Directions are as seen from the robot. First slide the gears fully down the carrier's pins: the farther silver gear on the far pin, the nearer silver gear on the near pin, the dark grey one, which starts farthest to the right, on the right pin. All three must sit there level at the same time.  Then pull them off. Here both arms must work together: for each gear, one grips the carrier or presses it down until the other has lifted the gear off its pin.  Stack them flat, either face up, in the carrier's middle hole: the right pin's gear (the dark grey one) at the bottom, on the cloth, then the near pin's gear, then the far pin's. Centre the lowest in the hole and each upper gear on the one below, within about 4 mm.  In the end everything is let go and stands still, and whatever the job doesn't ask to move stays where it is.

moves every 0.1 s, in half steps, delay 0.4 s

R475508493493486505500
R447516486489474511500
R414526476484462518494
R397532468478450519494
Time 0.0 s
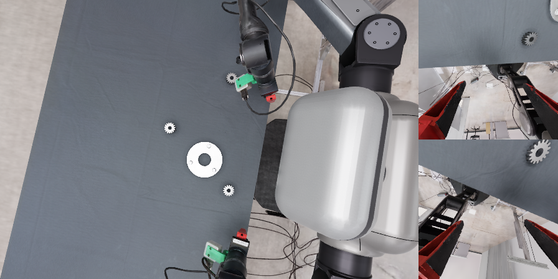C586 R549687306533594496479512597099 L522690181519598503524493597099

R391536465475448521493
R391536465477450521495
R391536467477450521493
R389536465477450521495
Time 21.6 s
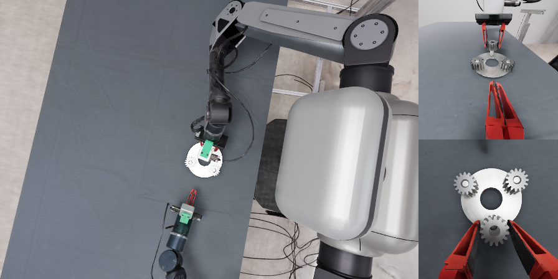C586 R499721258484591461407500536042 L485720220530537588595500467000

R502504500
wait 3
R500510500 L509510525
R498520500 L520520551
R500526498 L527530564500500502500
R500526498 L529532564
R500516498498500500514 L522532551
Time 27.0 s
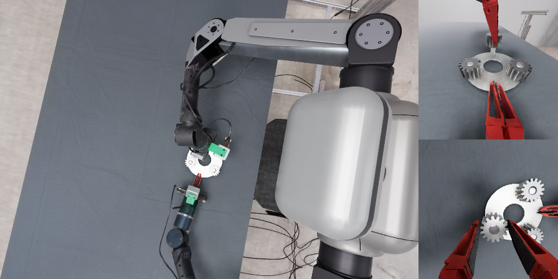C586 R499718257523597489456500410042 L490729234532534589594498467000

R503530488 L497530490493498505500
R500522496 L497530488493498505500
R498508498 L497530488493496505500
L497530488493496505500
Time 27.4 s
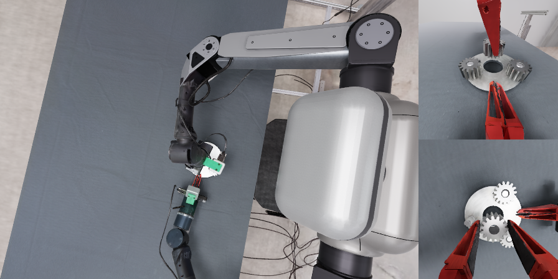C586 R495719246522597489456500410042 L490729234532534589594498467000

R498498496 L497530488493496505500
R498498496 L497530488493496505500
R498498496 L497530488493496505500
R500498496 L497530488493496505500
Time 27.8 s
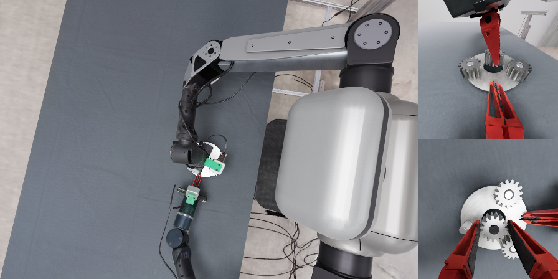C586 R496723246523597489456500410042 L490729234532534589594498467000

L497530488493496505500
L497530488493496505500
L497530488493496505500
L497530488493496505500
R498504500 L497530488493496505500
R498508500 L497530488493496505500
R500514500 L497530488493496505500
R502518500 L497530488493496505500
R504520500 L497530488493496505500
R504520498 L497530488493496505500
R504514498 L497530488493496505500
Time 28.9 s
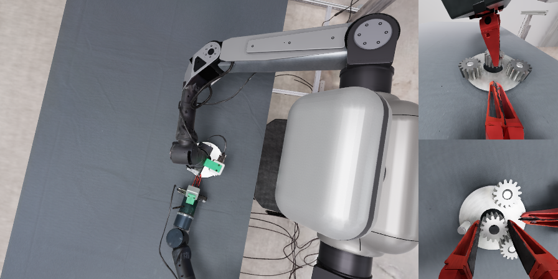C586 R495724246523597489456500410042 L490729234532534589594498467000

R504506498 L497530488493496505500
L497530488493496505500
L497530488493496505500
L497530488493496505500
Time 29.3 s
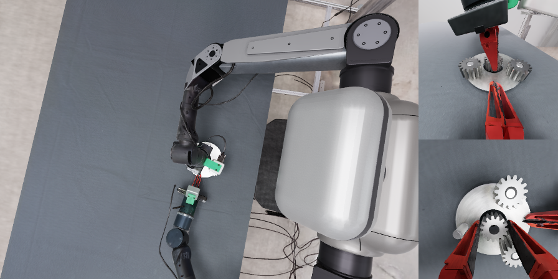C586 R495727246523597489456500410042 L490729234532534589594498467000

L499530490493496505500
L497530490493496505500
L497530488493496505500
L497530488493496505500
L497530488493496505500
R500500500500500498514 L497530488493496505500
R500500500500500498511 L497530488493496505500
R500500500500500500509 L497530488493496505500
L497530488493496505500
L497530488493496505500
R498502504 L497530488493496505500
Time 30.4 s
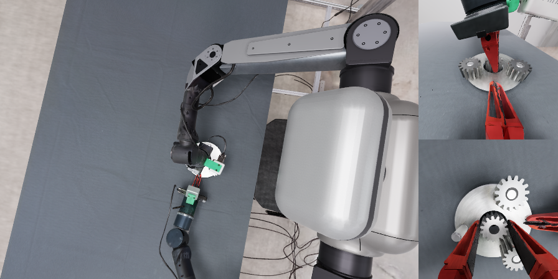C586 R496728245523597489456500410047 L490729234532534589594498467000

R498474504 L497530488493496505500
R497448506 L497530488493496505500
R500442498498516500500 L497530488493496505500
R505454493494532497500 L497530488493496505500
R513476490491546495500 L497530488493496505500
R516494488489556493500 L497530488493496505500
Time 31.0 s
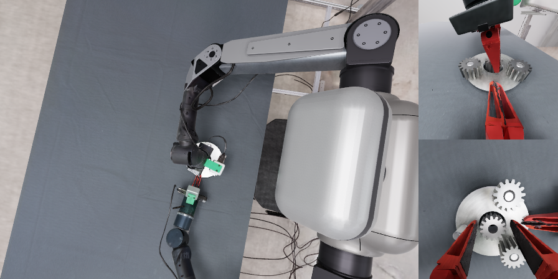C586 R496725245524596488457499410052 L490729234532534589594498467000

R515502490489558493500 L497530488493496505500
R520504488489558493500 L497530488493496505500
R522504486487558492505 L497530488493496505500
R524504487487558492505 L497530488493496505500
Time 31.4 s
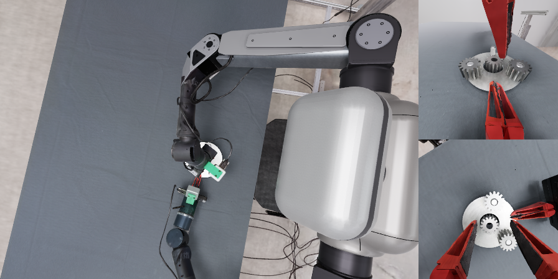C586 R497717242521595477434497425052 L490729234532534589594498467000

R522506488487556490500 L497530488493496505500
R522506488487556490500 L497530488493496505500
R519514492491546493500 L497530488493496505500
R519520492493532495500 L497530488493496505500
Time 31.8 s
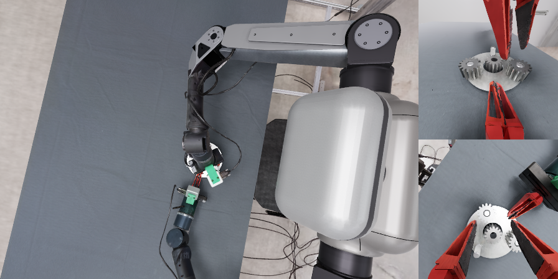C586 R500716238514592463410496456054 L490729234532534589594498467000

R513536495496516498500 L497530488493496505500
R508548497 L497530488493496505500
R506546499 L497530488493496505500
R506536499 L497530488493496505500
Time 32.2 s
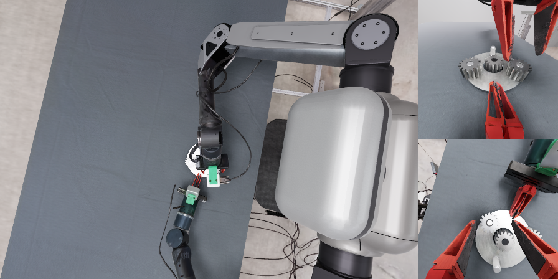C586 R503718235500588452400499497057 L490729234532534589594498467000

R504520500 L497530488493496505500
R502508500 L497530488493496505500
L497530488493496505500
L497530488493496505500
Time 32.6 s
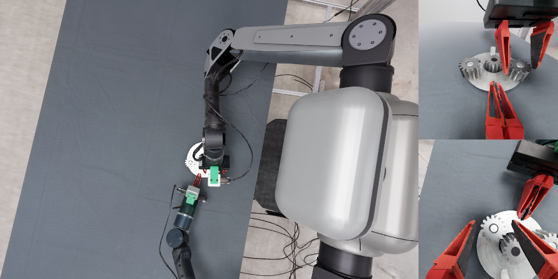C586 R504725235498587451400499501057 L490729234532534589594498467000

L497530488493496505500
L497530488493496505500
L497530488493496505500
L497530488493496505500
R502502500500500498460 L497530488493496505500
R502502500500500500460 L497530488493496505500
R502500500500500500460 L497530488493496505500
R502500500500500500460 L499530488493496505500
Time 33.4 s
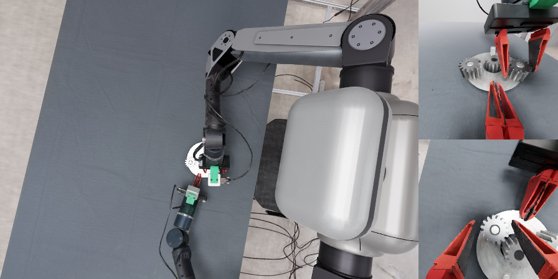C586 R504726235499587451400499502057 L490729234532534589594498467000

R502502500500500500460 L497530488493496505500
R502500500500500500460 L499530488493496505500
R500484498 L497530490493496505500
R496466498 L499530490493498505500
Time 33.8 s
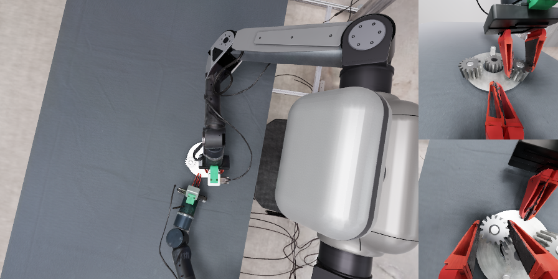C586 R504727235499587451400499502042 L490729234532534589594498467000

R496452498 L497530488493498505500
R496446498 L497530488493496505500
R489456509500516500490 L497530488493496505500
R480462518500534502490 L497530488493496505500
R473478527500546504490 L497530488493496505500
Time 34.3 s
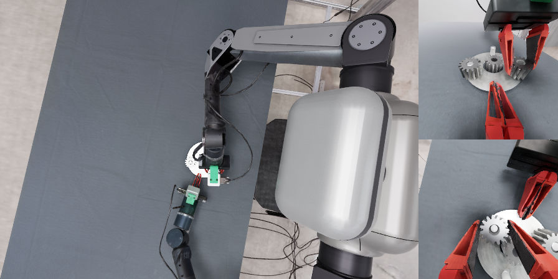C586 R504724235499588452400500502042 L490729234532534589594498467000

R470490535500554502490 L497530488493496505500
R471494537500558502490 L497530488493496505500
R476496535500558502490 L497530488493496505500
R481504526500544502490 L497530488493496505500
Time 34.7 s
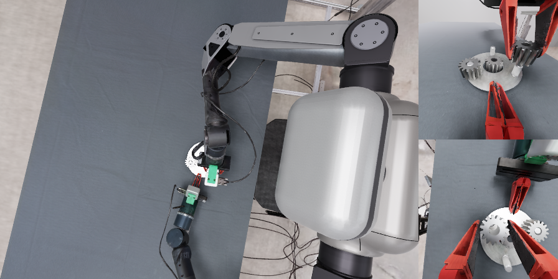C586 R502717237492588453402501520042 L490729234532534589594498467000

R484510516500530502490 L497530488493496505500
R491512507500516502490 L497530488493496505500
R496512502 L497530488493496505500
R496504498 L497530488493496505500
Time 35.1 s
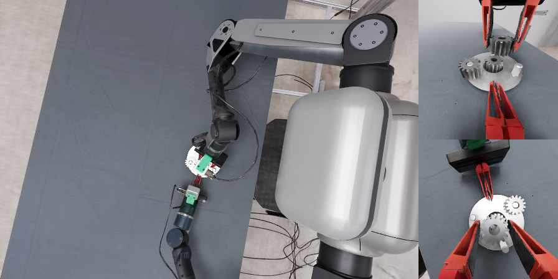C586 R497717245473588461419500558042 L490729234532534589594498467000

R496498498 L497530488493496505500
R494494497 L497530488493496505500
R494494497 L497530488493496505500
R494494497 L497530488493496505500
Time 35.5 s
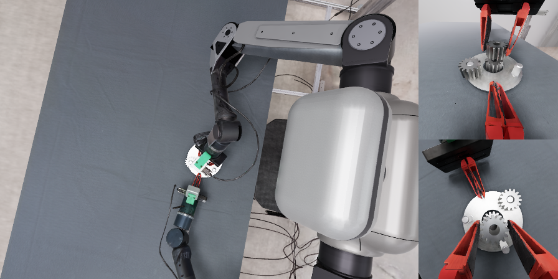C586 R496720246469588465425500566042 L490729234532534589594498467000

R494494497 L497530488493496505500
R494494497 L497530488493496505500
R496494500 L497530488493496505500
R498496498 L497530488493496505500
L497530488493496505500
L497530488493496505500
L497530488493496505500
R501502494 L497530488493496505500
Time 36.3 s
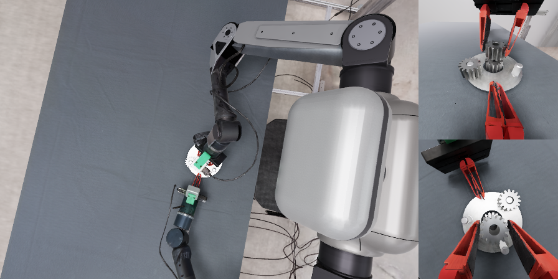C586 R495720246468588465425500567042 L490729234532534589594498467000

R499508488 L497530488493496505500
R499512492 L497530488493496505500
R500516498 L497530488493496505500
R500512504 L497530488493496505500
R500508504 L497530488493496505500
R500506504 L497530488493496505500
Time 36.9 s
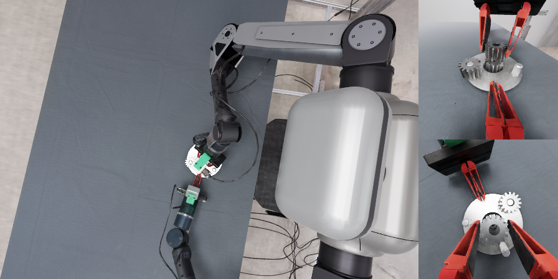C586 R495720245468588464425500566042 L490729234532534589594498467000

R500506504 L497530488493496505500
R500506504 L497530488493496505500
R500504504 L497530488493496505500
R502504504 L497530488493496505500
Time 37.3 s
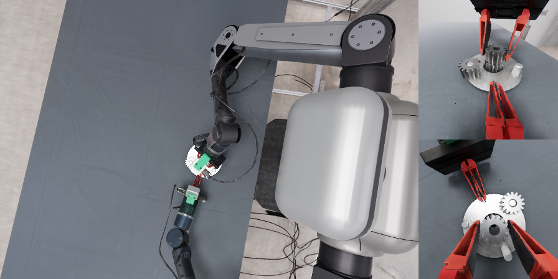C586 R495722245468587464425500566042 L490729234532534589594498467000

L497530488493496505500
L497530488493496505500
L497530488493496505500
L497530488493496505500
R500492502 L497530488493496505500
R500486504 L497530488493496505500
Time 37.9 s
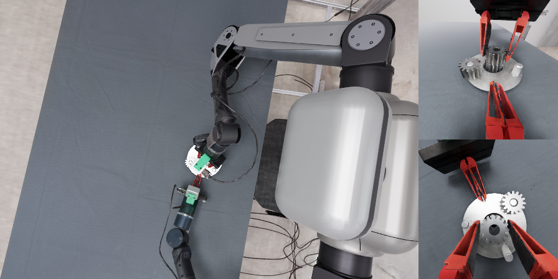C586 R495722245468588464425500566042 L490729234532534589594498467000

R498488504 L497530488493496505500
R498496504 L497530488493496505500
R500506502 L497530488493496505500
R500510500 L497530488493496505500
R500508500 L497530488493496505500
L497530488493496505500
L497530488493496505500
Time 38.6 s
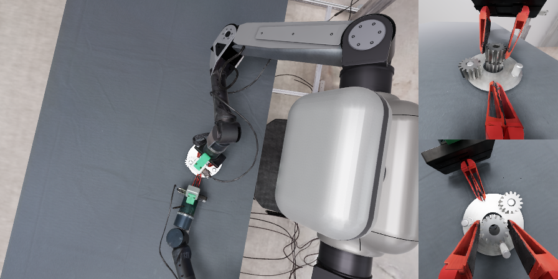C586 R495721245468588464425499566042 L490729234532534589594498467000

L497530488493496505500
L497530488493496505500
L497530490493496505500
L497530488493496505500
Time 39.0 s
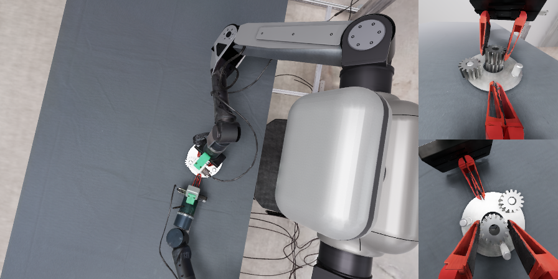C586 R495722246468588464425500566042 L490729234532534589594498467000

L497530488493496505500
R500500500500498500518 L497530488493496505500
R500500500500500500518 L497530488493496505500
R500500500500500500516 L497530488493496505500
L497530488493496505500
L497530488493496505500
L497530488493496505500
L497530488493496505500
R502476498 L497530488493496505500
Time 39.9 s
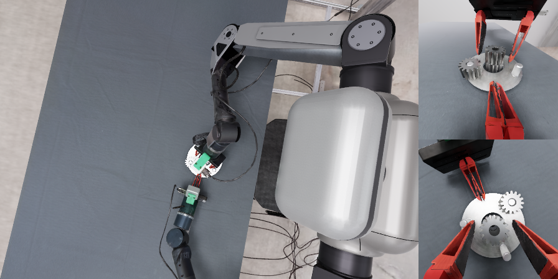C586 R495722245468587464425500566059 L490729234532534589594498467000

R502452496 L497530488493496505500
R473452493500518502500 L497530488493496505500
R447468488500534502500 L497530488493496505500
R442488483500542502500 L497530488493496505500
R440500481500544502500 L497530488493496505500
R462522481500526500500 L497530488493496505500
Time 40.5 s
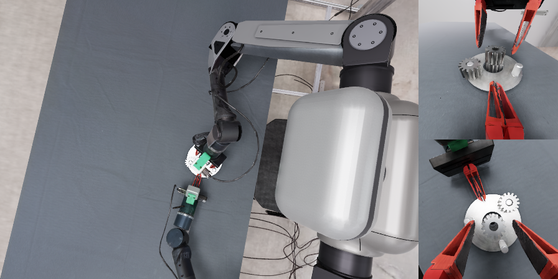C586 R495718246468588464425500566060 L490729234532534589594498467000

R478538483500510500500 L497530488493496505500
R495548493 L497530488493496505500
R502550500 L497530488493496505500
R504542502 L497530488493496505500
